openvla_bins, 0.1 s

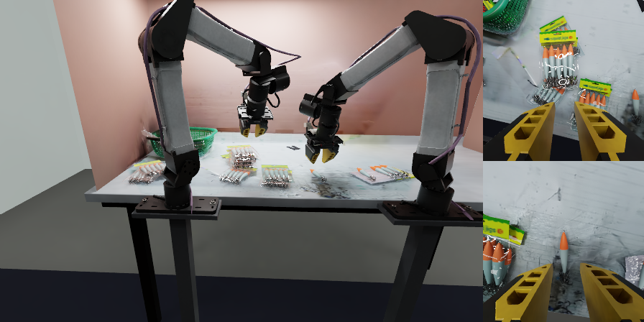R 267 -4 810, -3 83 55, 98 -8 18, 37. L 34 -91 775, -9 69 72, 98 -5 18, 27. Camera 329, 0 -94 -33

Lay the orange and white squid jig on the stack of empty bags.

128 128 128 128 128 128 98 128 128 128 128 128 128 72
